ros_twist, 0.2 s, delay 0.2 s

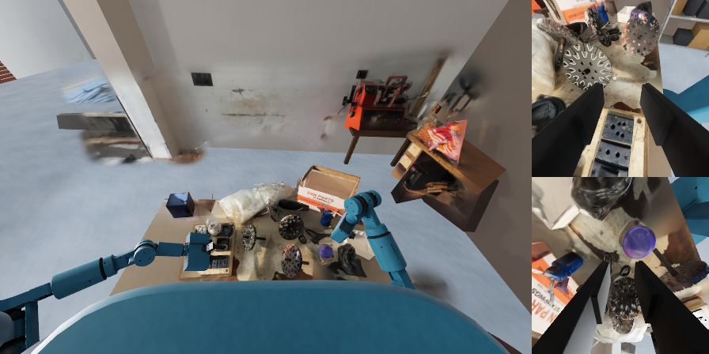R 438 -315 196, 8 10 -99, -76 65 0, 24. L 379 195 159, 18 -79 -58, -97 -23 1, 37. Base. Camera 60 1 936, 72 0 -70, -1 -100 0

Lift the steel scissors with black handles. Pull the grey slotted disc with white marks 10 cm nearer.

right_twist: {linear: {x: 0.000, y: 0.000, z: 0.000}, angular: {x: 0.00, y: 0.00, z: 0.00}}
right_gripper: {position: 0.024}
left_twist: {linear: {x: 0.000, y: 0.000, z: 0.000}, angular: {x: 0.00, y: 0.00, z: 0.00}}
left_gripper: {position: 0.036}
cmd_vel: {linear: {x: 0.050, y: -0.001}, angular: {z: 0.00}}
